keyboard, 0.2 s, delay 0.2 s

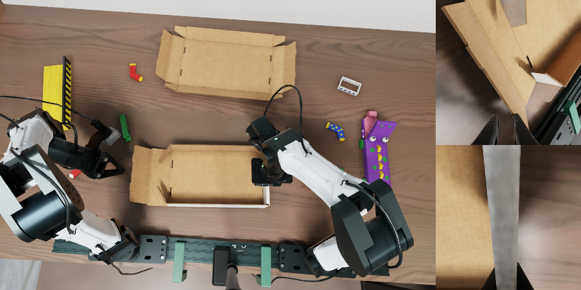R 145 883 185, -1 100 -9, 100 1 -1, 8. L -252 828 201, 67 74 -9, 64 -63 -43, 12. Camera 925, 1 95 31, 100 -1 0

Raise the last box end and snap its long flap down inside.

R> d1 x8 L> a1 f17 w1 k3 q4 l1 x5
